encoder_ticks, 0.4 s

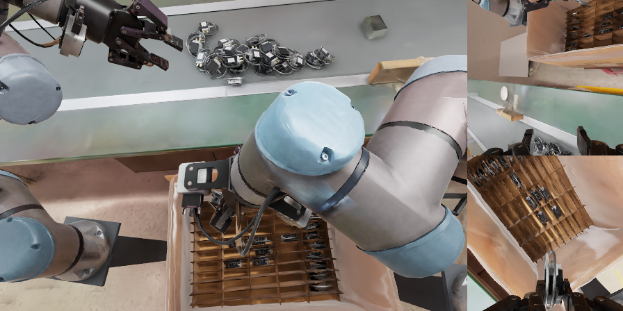R joints 150 -82 102 -124 -78 -3, 131 103 269, -6 31 -95, -90 39 18, 24. L joints 56 -106 124 -142 -121 -58, 384 237 376, 12 -70 -70, -21 67 -71, 52. Camera 50 52 737, 35 10 -93, 12 -99 -6
3753,1116,3211,637,1161,2009,24,2684,838,3456,435,672,1384,52

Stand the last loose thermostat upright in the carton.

3903,1238,3190,668,1039,1797,0,2701,817,3438,483,663,1459,52
